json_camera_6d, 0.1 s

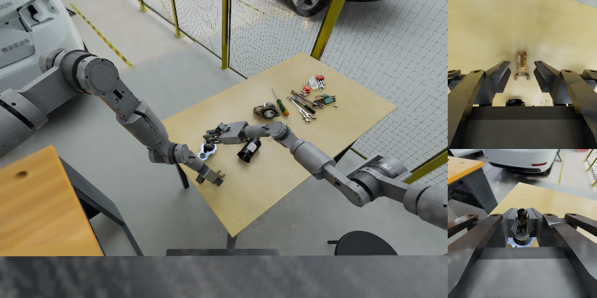R -70 -62 958, -72 1 69, 47 -73 50, 15. L -42 126 935, 23 33 92, -73 -56 38, 41. Base. Camera 869, 0 -57 -82
{"right": {"position": [-0.070, -0.062, 0.958], "rotation": [-0.506, -0.687, -0.521, 0.469, -0.726, 0.502], "gripper": 0.015}, "left": {"position": [-0.042, 0.126, 0.935], "rotation": [-0.642, 0.759, -0.109, -0.732, -0.564, 0.383], "gripper": 0.041}, "base": [0.000, 0.000, 0.000]}

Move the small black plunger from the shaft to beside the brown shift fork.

{"right": {"position": [-0.068, -0.063, 0.960], "rotation": [-0.509, -0.685, -0.521, 0.470, -0.728, 0.499], "gripper": 0.000}, "left": {"position": [-0.042, 0.125, 0.933], "rotation": [-0.644, 0.757, -0.109, -0.730, -0.565, 0.384], "gripper": 0.042}, "base": [0.000, 0.000, 0.000]}
